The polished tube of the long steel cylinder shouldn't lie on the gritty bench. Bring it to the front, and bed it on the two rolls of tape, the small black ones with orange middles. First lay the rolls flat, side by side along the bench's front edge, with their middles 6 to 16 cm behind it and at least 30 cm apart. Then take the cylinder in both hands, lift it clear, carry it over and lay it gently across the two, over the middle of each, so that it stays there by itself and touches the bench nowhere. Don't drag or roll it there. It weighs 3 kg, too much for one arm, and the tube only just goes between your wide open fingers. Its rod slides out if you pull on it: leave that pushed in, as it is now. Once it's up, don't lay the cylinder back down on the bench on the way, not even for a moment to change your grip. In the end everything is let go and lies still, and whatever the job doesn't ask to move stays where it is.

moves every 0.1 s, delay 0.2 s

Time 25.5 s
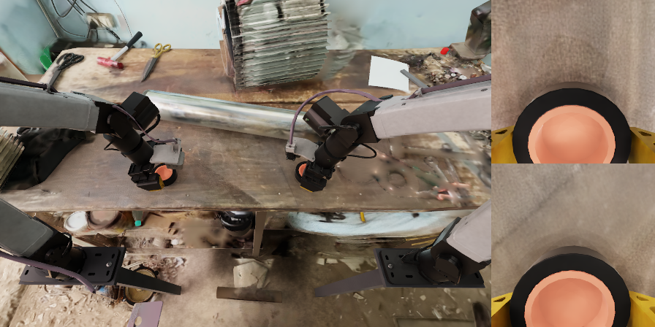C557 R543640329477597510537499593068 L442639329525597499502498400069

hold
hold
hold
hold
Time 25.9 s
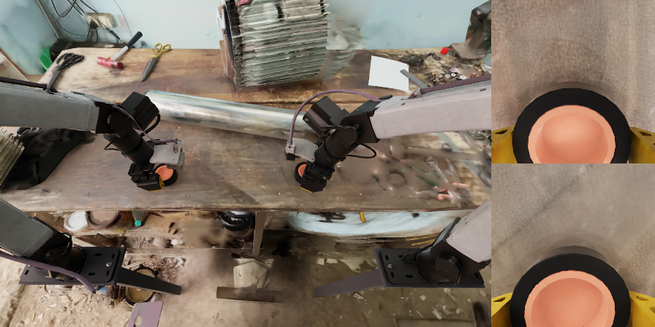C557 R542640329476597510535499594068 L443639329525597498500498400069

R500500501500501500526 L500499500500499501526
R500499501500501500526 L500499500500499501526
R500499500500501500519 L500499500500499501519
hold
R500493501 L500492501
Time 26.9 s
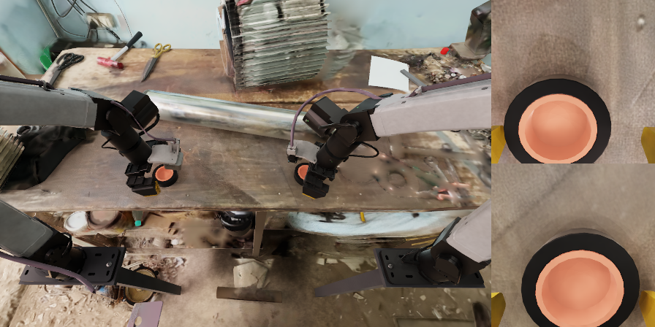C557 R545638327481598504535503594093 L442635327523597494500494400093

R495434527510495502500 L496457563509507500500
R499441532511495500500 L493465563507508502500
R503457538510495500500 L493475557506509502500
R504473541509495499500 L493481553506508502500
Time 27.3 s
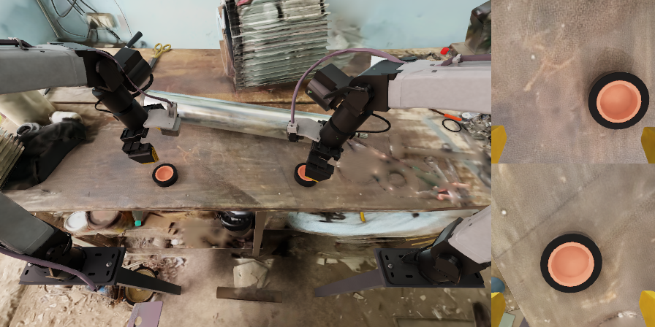C557 R542620331480598506532500595093 L443618344525597500497501400093

R506487541507496497500 L493485547505508502500
R506495527504496496500 L493491532504506502500
R506495528505496496500 L493495533504505502500
R506493534505496497500 L492496536503505502500
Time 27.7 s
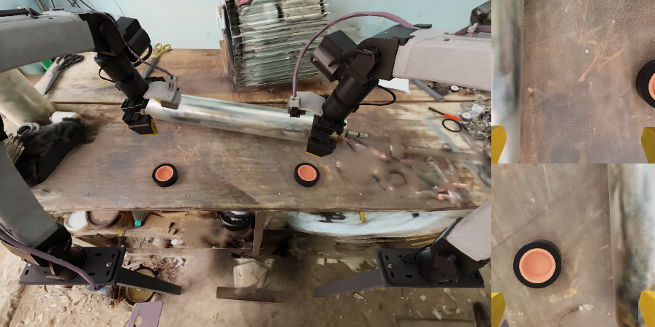C557 R542612342479597512529494595093 L442612360525597503490506401093

R507494542506497497500 L492498546504505502500
R508496531504497497500 L492500535503504502500
R507498527504497496500 L492501533503504502500
R505499527504497497500 L493501532503504502500
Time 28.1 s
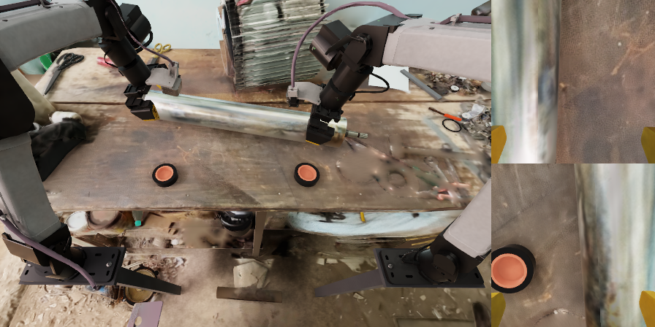C557 R543612352480597514526491596093 L442610371525597505486509401093

R505500529505497497500 L492503535503504502500
R507500524504498497500 L491504528502503502500
R505502519504499497500 L492509521502503502500
R503504515503499498500 L493511516502502502500
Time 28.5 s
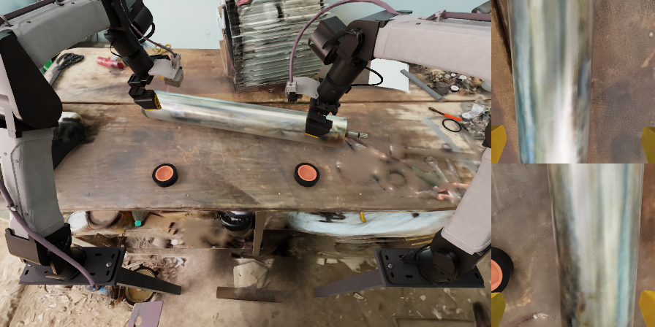C557 R543614359481597515523490597093 L441610381525597507482511402093

R503506513503499498500 L494512512
R503505512503500499500 L494512511
R504503511503500499500 L493511512
R505502509 L493507512
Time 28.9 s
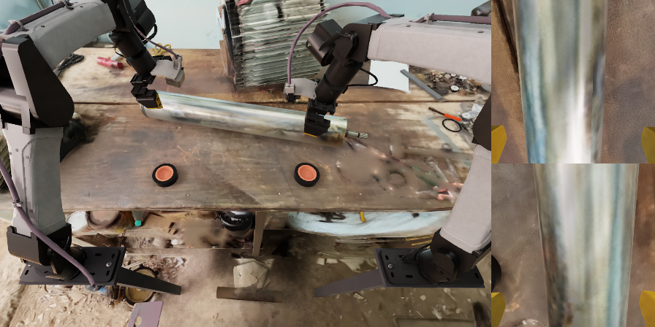C557 R543616361481597516522488597093 L441613384524597506480511403093

R506505507 L493507511
R505507506 L494509509
R505508506 L494511509
R506507503 L494512505
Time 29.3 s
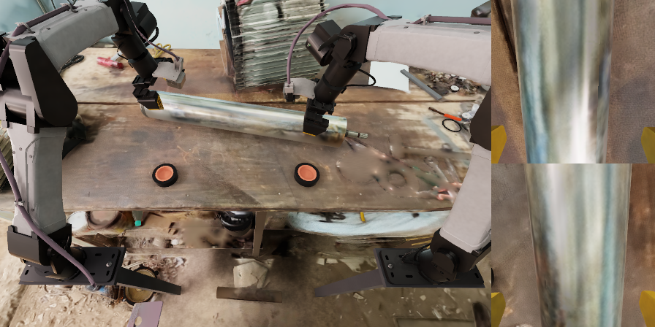C557 R543617363481597517522487597093 L441615385524597507480512403093

R507508501499501497500 L493512502
R507507501499501497500 L493512501
R507506501499501497500 L493511501
R507505501 L493511501
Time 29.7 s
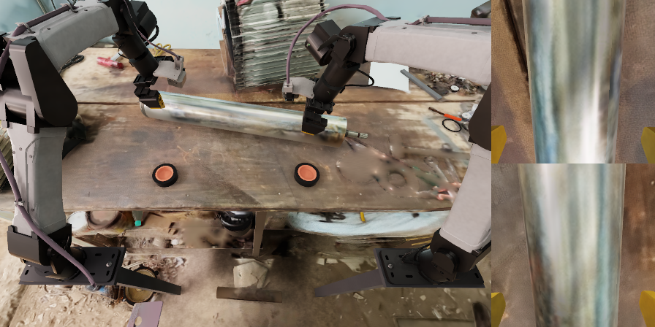C557 R542617364480596518522486597093 L441615387524597509480514403093

R507504501 L493511501
R507504501 L493510501
R505503500 L495507501
R503503499 L498503501
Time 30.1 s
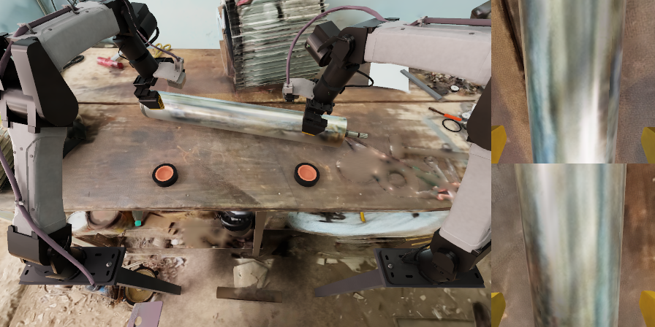C557 R543618364481597518522486597093 L440617387524597508480513403093

R502502498
R501502498
hold
hold
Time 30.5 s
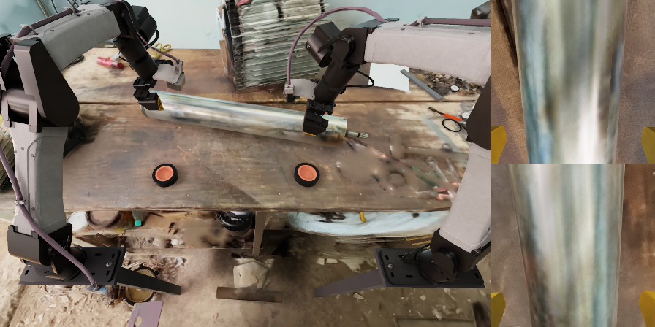C557 R544619365483597518522486596093 L439618387523597507480512403093

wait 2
R499503501 L501503501
R499507502 L501507502
R498515503 L501515503
R497521505 L501521502
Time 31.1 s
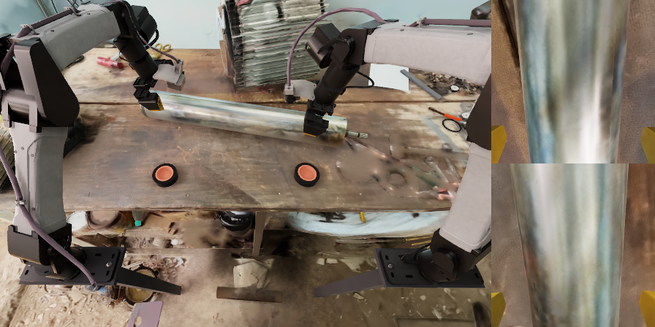C557 R544619364483597517522486597093 L439618388523597508480513403093

R497523504 L501524501
R498521504 L501522500
R498513503 L500514499
R498510504 L500511500
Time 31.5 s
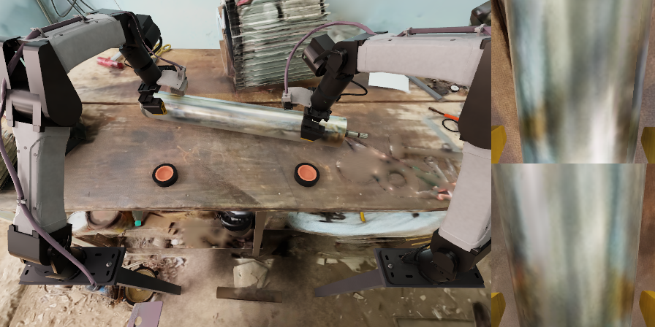C557 R544626365483597517522487597093 L440625389523597508480513403093

R498510503 L501510500
R498512502 L501511501
R498511502 L501512502
R498508502 L501509501
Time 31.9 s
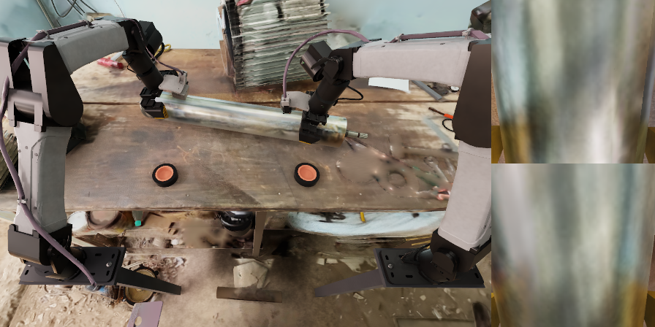C557 R544630366483597518522486597093 L440628389523597507480512403093

R497508502 L501508501
R497508502 L501508501
R497508502 L501508501
R497505501 L501507501
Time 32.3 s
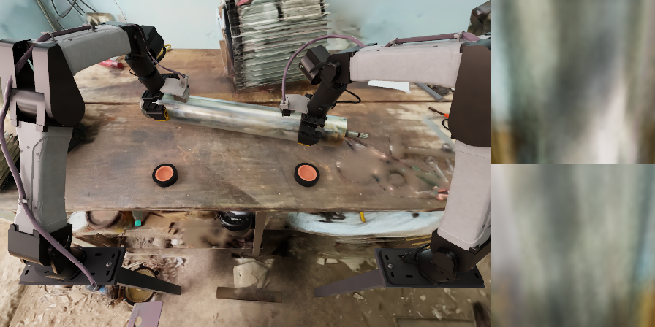C557 R544633366484597518522486597093 L440631389523597507480512403094

R497503501 L501504500
R497501501 L501502500
R497501501
R497501501
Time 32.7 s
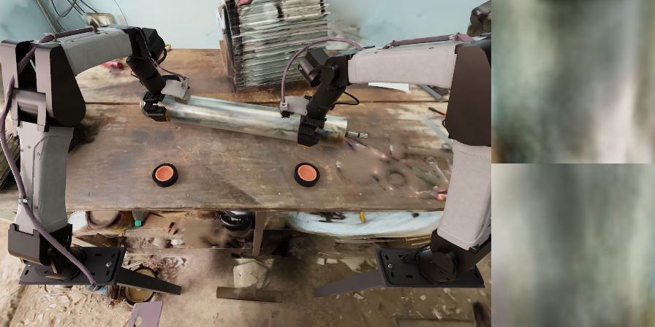C557 R544634367484597518522486597093 L440632389523597507480512403094

R497501501
R497501500
R498500500
R498499500
R498499500
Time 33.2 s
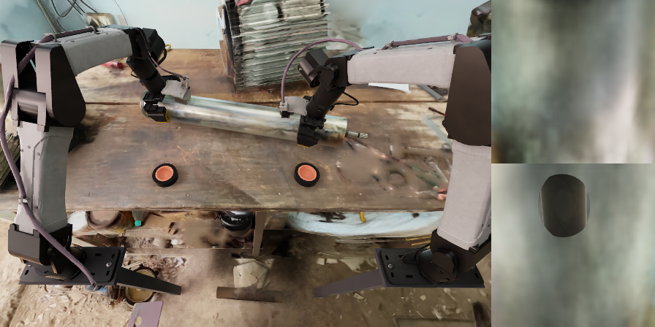C557 R543634367484597518522486597093 L440633390523597507480512403094

hold
hold
R499499500500500501477 L501500500500500500477
R499499500501500501477 L500500500500500500477
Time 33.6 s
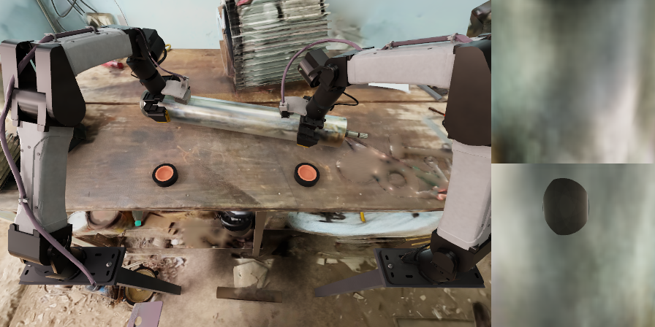C557 R543634367483597518522486597093 L440633390523597507480512403094

R499499499500500500480 L500499501500500500480
R499499499500500500480 L500499501500500500480
R499496499500500500480 L501496501500500500480
R499493499 L501493501
R499485499 L500485501
R498477500 L500477502
R498466502 L501467503
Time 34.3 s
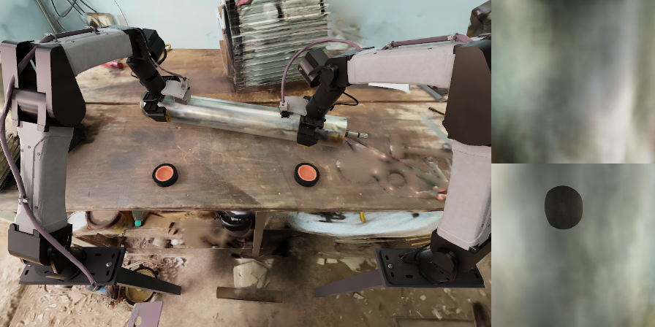C557 R543634367483597518522486597091 L440633389522597507480511403091

R498456504 L501456503503500499490
R497448509506499501490 L500449507506500499490
R495441516510499502490 L499441513509499498490
R493438523514499503490 L498438518513499497490
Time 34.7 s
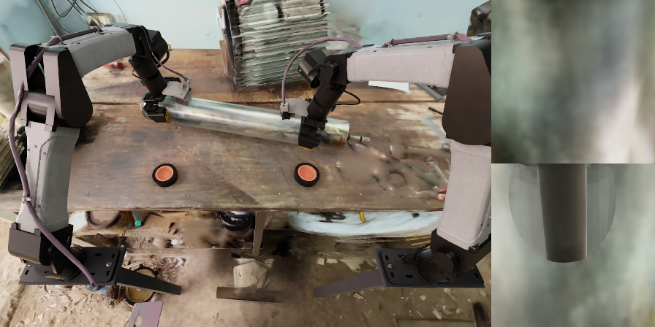C557 R544634362484598508523495597091 L441633386521598498478503402091

R493437526516499504490 L497436521515499497490
R492441526517498504490 L496438520515499498490
R493444525517498504490 L496442519515498498490
R494447524516498504490 L497445517515498497490
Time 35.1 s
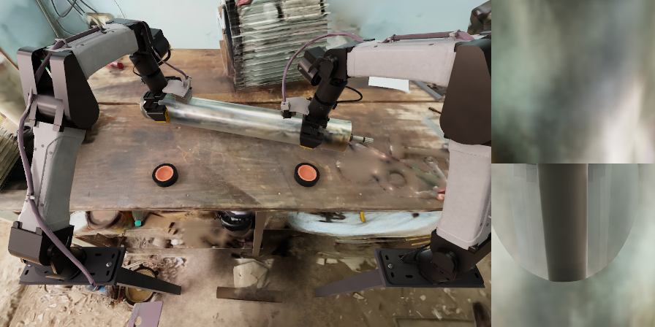C557 R544632361486599504523499597091 L441631386521598495478499403091

R494447523516498503490 L497446516514498497490
R494447523516498503490 L496446514513498497490
R494447524516498503490 L497446515514498497490
R493450523516498504490 L497449516514498497490
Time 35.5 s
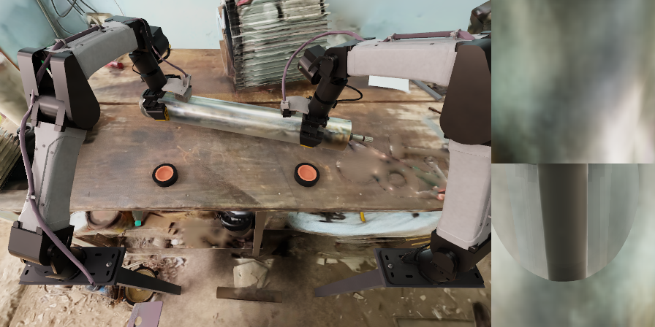C557 R544631361486599505523499597091 L441630386520598495477500403091

R494455519514499504490 L497454511512499498490
R495460513512499504490 L497458508510499498490
R495464510510499505490 L498463506509499498490
R496469507508499504490 L499469504507499498490
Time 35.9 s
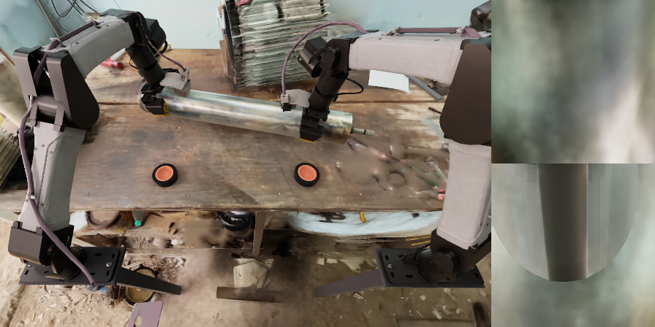C557 R544627365487599510523494597091 L441626389521598500478505403091

R496477505506499504490 L499478502505499498490
R497486503503499504490 L500490501
R497494501501500503490
R497500500 L500507499
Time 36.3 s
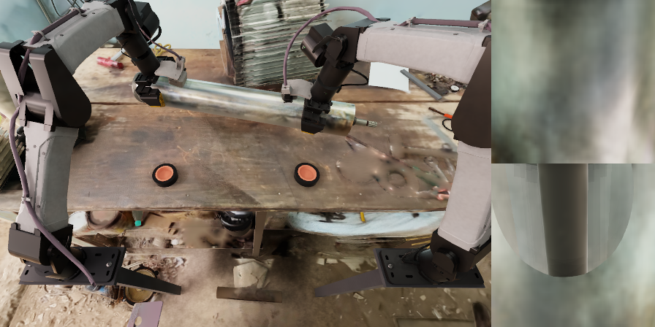C557 R544619367486597517522486597091 L440616390521597508479512403091

R497502500 L500507499
R497502500 L500507499
R497502500 L501507499
R498502499 L501507499
R499502499 L502507498
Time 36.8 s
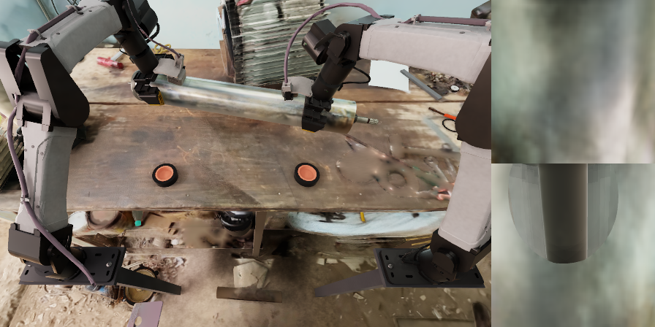C557 R543618367485597518522485596091 L440615390522597508479513403091

R499502499 L502506499
R500502499 L503505499
R501502500 L503503500
R501503499 L503503500
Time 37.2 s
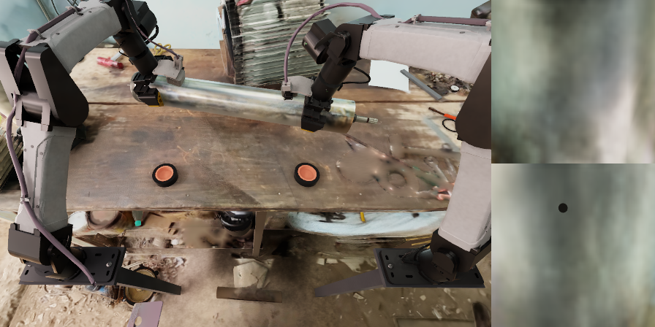C557 R543618367483597518522486597091 L439616389522597507479512403091

R500503499 L503502500
R500502499 L503502500
R500502499 L502502500
R500502499 L502502500
R500502499 L502501500
R500502499 L502501500
R500502499 L502501500
R500502499 L502501500
R500502499 L502501500
R500502499 L502501500
R500502499 L502501500
R500502497499500500490 L502501496
R501502494 L502501492499500501490
R501502487497498501490 L501500480498498501490
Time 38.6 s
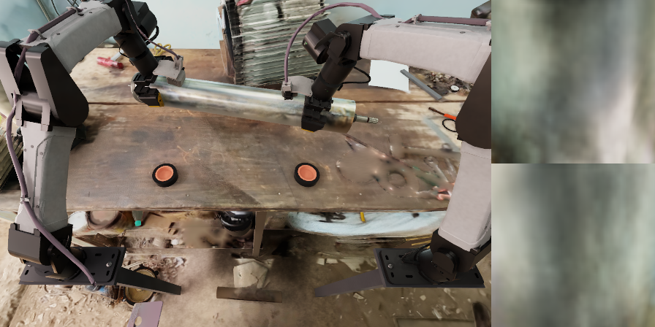C557 R543618367483597518521486597091 L440617390523597507480512403091

R499502479496497502490 L497494469497497503490
R499498473496496502490 L495487459497495504490
R500493470497496502490 L495481455499495504490
R500490476499497502490 L495479464501496503490
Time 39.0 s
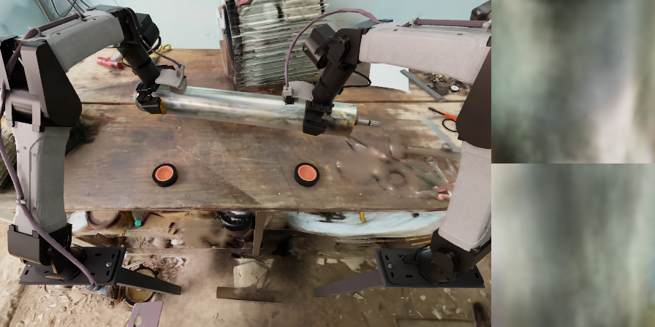C557 R544621364484598513520490598091 L440622384524597502481507402091

R501491475499497501490 L495481462500496503490
R500495472497497501490 L496486459499496503490
R501499471496497501490 L496491460497496503490
R501501469495497501490 L496492458497496503490
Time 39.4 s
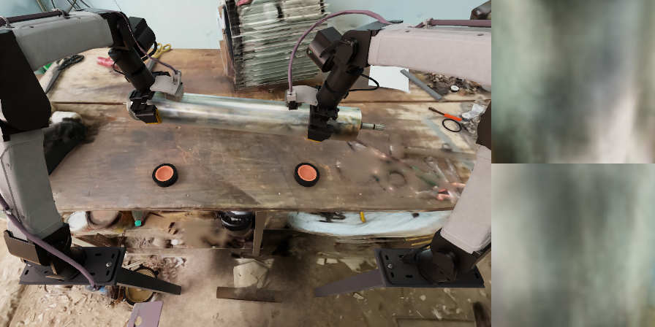C557 R544618357482598511515491598091 L440619373523597502486506401091

R501501468495497501490 L497494456497496503490
R501501471495497500490 L497494459497496503490
R500503470495497501490 L496495457496496503490
R500505468495497500490 L497498456496496502490
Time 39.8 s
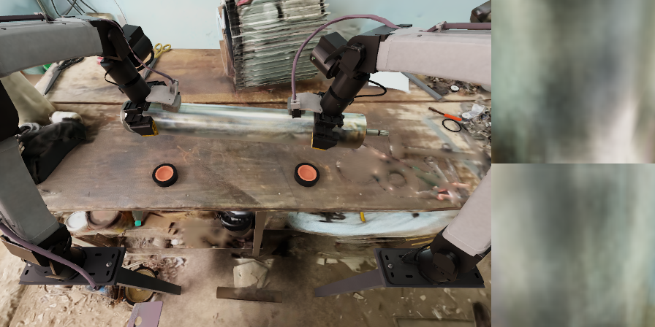C557 R545618349480598507511495599091 L440618360522598500490502400091

R501507469494497500490 L497500459496496502490
R501509469493497500490 L497504457495496502490
R501512468493497500490 L498507455495496502490
R501513470493497500490 L498507460495497502490
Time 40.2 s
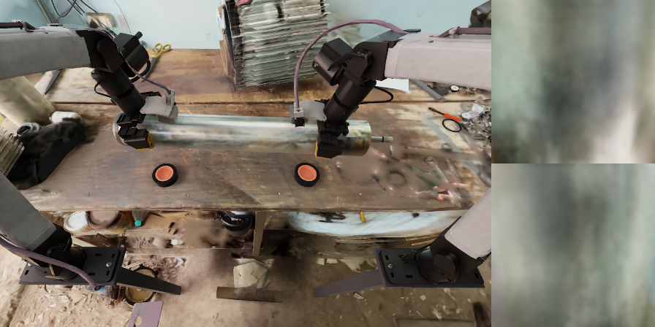C557 R545617342480598504507497600091 L440617348522598499495500400091

R500516471493498500490 L498510463494497502490
R500518475494498500490 L497512468495498502490
R500519476494498499490 L498514471495498502490
R501519478493499499490 L498515474495498502490
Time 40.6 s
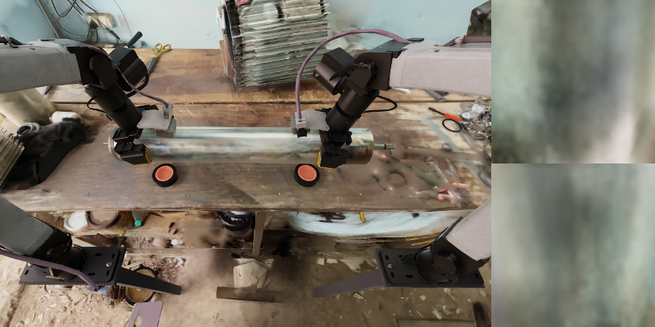C557 R546619335479598501503499600091 L440618338521598498499498400091

R501519482494499499490 L498515479496499502490
R501519484494500499490 L497514482496499502490
R500517484494500499490 L497512484496499502490
R500517485494501499490 L497512487496500502490
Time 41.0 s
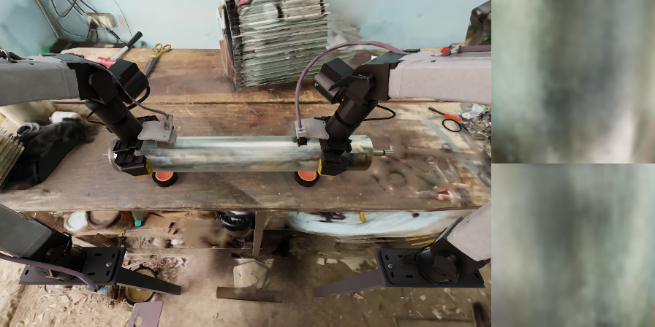C557 R546623332479598500501500600091 L440622332521598497501497400091

R500518486494501499490 L497513488496500502490
R500519487494501499490 L497514489496500502490
R501518487494501499490 L497513489496500502490
R501518487494501499490 L497512490495500502490
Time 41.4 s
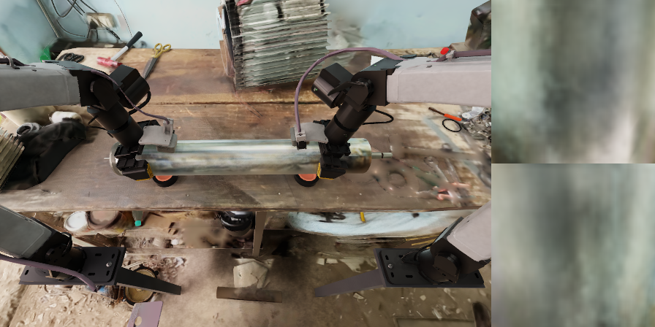C557 R546625332479598500500500600091 L440624331521598497501497400091

R501516487493501499490 L497511490495500502490
R501515486493501499490 L497510490495500502490
R500514486493501499490 L497510489495500502490
R500514486493501499490 L497509489495500502490
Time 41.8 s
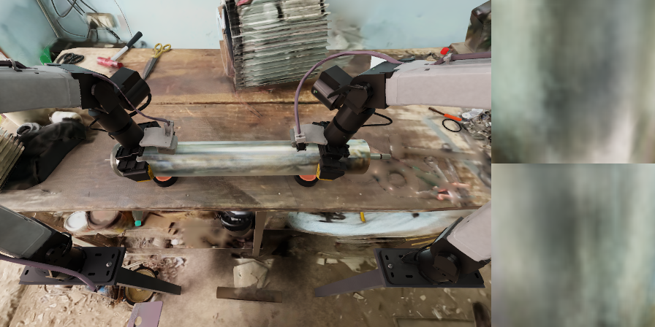C557 R546626332479598501500499600091 L440625331521598498501497400091

R500514486493501499490 L497509489495500502490
R500514486493501499490 L497509490495500502490
R501513488493501498490 L497508491495500502490
R501510491494501498490 L498506494497501502490
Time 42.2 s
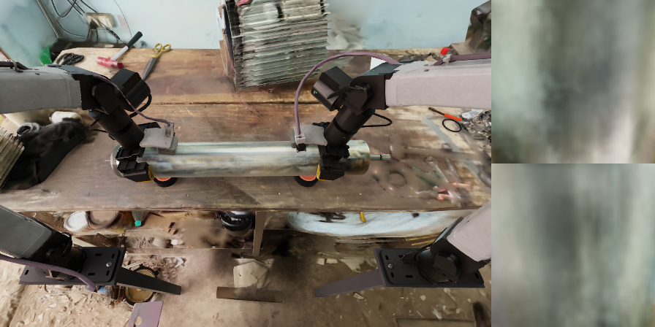C557 R546627331478598500500500600091 L440626331521598497501497400091

R501509493495501498490 L498504496497501502490
R501508494496501498490 L498504497
R501508495496501498490 L498504498
R501507497497501498490 L498503500
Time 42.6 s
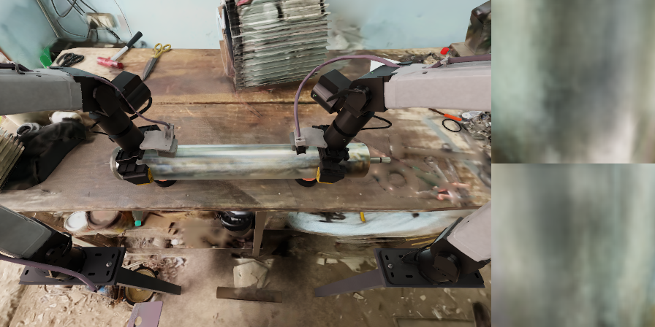C557 R546627330478598498500502600091 L440626329521598495501495400091

R502505499 L499501501
R502503500 L499500502
R502502500 L499499503
R502502500 L499499503
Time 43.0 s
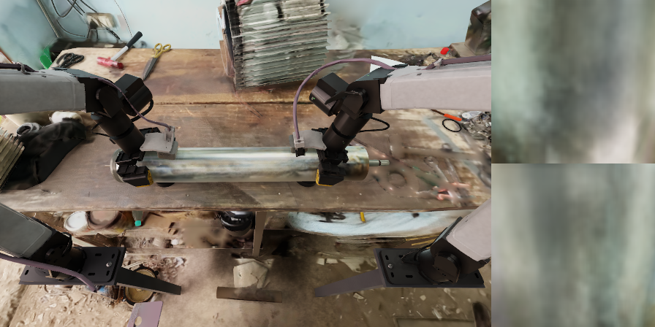C557 R545629328478597495500505600091 L440628328520598492501492400091

R502501501 L499499503
R502501501 L500499502
R502501501 L500499502
R502501502 L500499502
R502501502 L500499502
R502501501 L500499502
R502501502 L500499502
R502501502 L500499502
R502500502501501499514 L500499502502500500514
R502500501 L500499502
R502500501 L499499502
R503503499501496499500 L499503499
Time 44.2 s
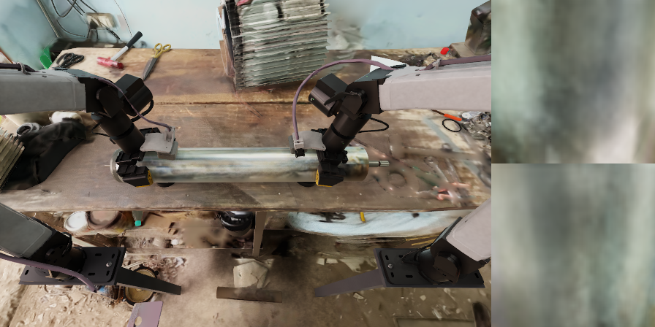C557 R545629328479598495502506600092 L440627328520598493501493400092

R504505498501494499500 L499506497
R504505498501494499500 L499506498
R504505498500494499500 L499506497
R504505497500495499500 L499506497
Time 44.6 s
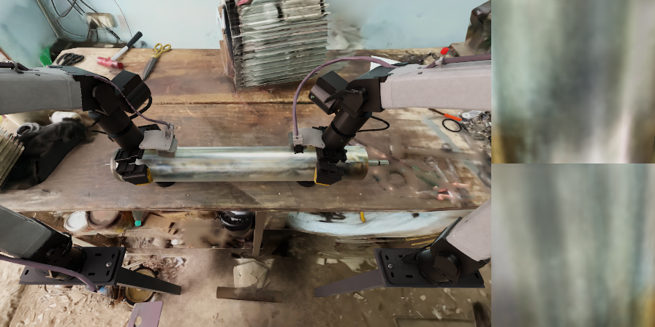C557 R545628329478597496506506600093 L440626329521598495501495400093

R503505497500497499500 L499506497
R503505497 L499506497
R503504497 L498506497
R502502498 L498506497
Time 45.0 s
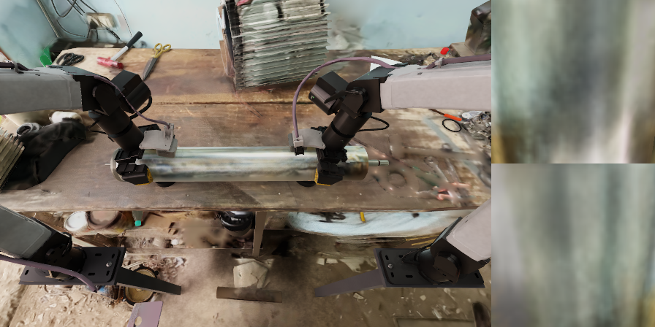C557 R545628329478597496501505600093 L440626329521598495501495400094

R502502498 L498505497
R502501499 L498504497
L498503497
L498502498
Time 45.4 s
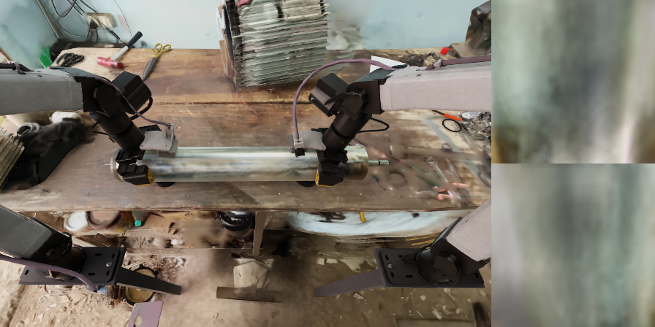C557 R545629329479598496500504600093 L440626329521598495501495400094

L498501498
L498501498
L498500498
L498500498
L498500498
L499500498
L499500498
L499500498
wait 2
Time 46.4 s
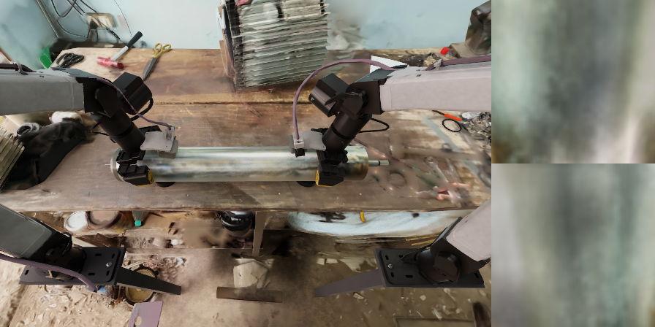C557 R545629328479598496500504600093 L440627329521598495501494400094

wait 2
R499496500501500501500 L501496500501500499500
R498492501502500501500 L501492501502500499500
R498488502503500502500 L501488502504500498500
R497485503504500503500 L502484503506500496500
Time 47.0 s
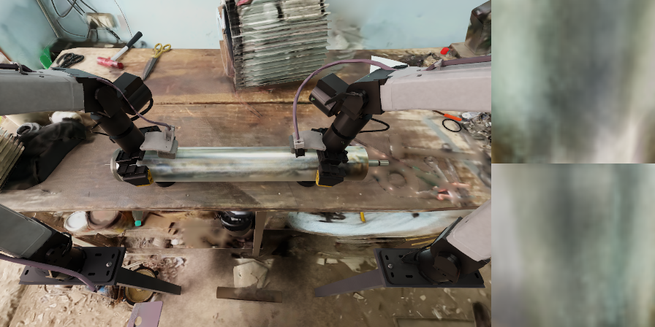C557 R546629328478598496500504600093 L440627329520598495501494400094

R498484503505500504500 L503479503508500495500
R498483502505500504500 L503477502509500495500
R498482501505500504500 L503476502509500494500
R499481501505500504500 L503475502509500494500
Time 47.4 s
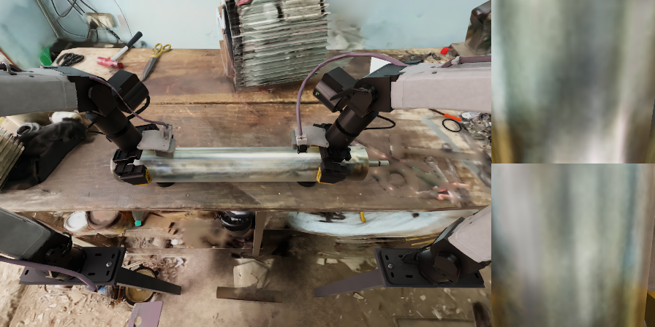C557 R545624329475597500501500600093 L439624329521598498501498400094

R498476501507500505500 L504470502511500493500
R498472501508500506500 L504466502513501492500
R499467501510500507500 L504460502515501491500
R499464501510500508500 L504458501516501491500
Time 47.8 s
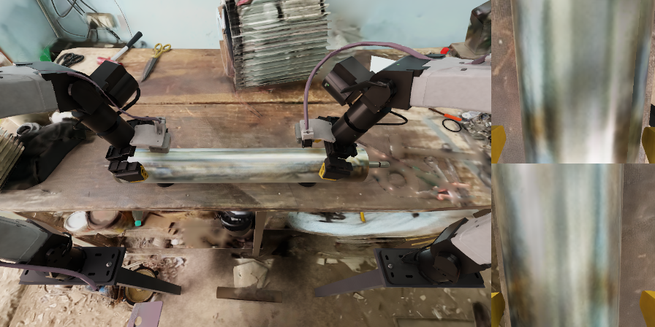C557 R545617329470595507501493600093 L439617329525597507501507400094

R500466500510500507500 L503461499515501491500
R500469499509500507500 L502463498514501492500
R499481500505500504500 L502476498509501494500
R499492500 L503486498505501496500
